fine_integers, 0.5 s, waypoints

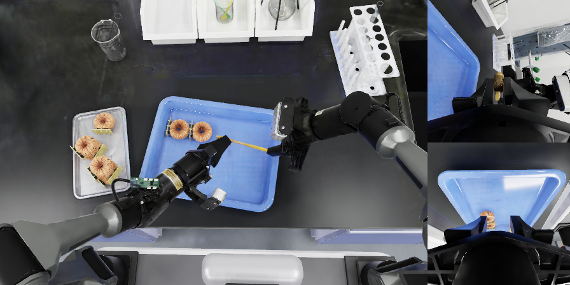R 287 -82 135, 9 60 -79, -99 16 2, 37. L 267 36 165, 69 -68 -27, 1 -36 93, 12. Camera 2 4 856, 36 7 -93, 2 -100 -7
28658,-8219,13538,-16693,19833,5846,3716,26694,3594,16542,18396,5057,7241,1208

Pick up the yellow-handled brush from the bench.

26996,-6952,16077,-16877,19116,6863,3648,26796,3518,16635,18342,5089,7232,0
